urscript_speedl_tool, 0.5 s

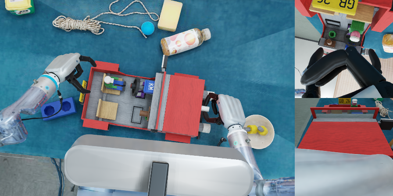R 186 991 134, -86 50 12, 14 0 99, 15, tips -29 100 106, -50 113 131, -53 87 95, -55 85 65, -70 83 53. L -179 941 222, 80 54 -25, 15 23 96, 84, tips 29 83 135, 44 151 140, 38 76 82, 48 74 63, 62 70 51. Camera 1112, 0 99 17, 100 0 0

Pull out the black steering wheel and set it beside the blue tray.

speedl(in_tool([0.000, 0.000, 0.000, 0.00, 0.00, 0.00]), a=5) # right
rq_move(255) # right
set_thumb([0.000, 0.000, 0.000]) # right
set_index([0.000, 0.000, 0.000]) # right
set_middle([0.000, 0.000, 0.000]) # right
set_ring([0.000, 0.000, 0.000]) # right
set_little([0.000, 0.000, 0.000]) # right
speedl(in_tool([-0.064, 0.015, 0.071, 0.03, 0.39, -0.14]), a=5) # left
rq_move(41) # left
set_thumb([0.000, 0.000, 0.000]) # left
set_index([0.000, 0.000, 0.000]) # left
set_middle([0.000, 0.000, 0.000]) # left
set_ring([0.000, 0.000, 0.000]) # left
set_little([0.000, 0.000, 0.000]) # left
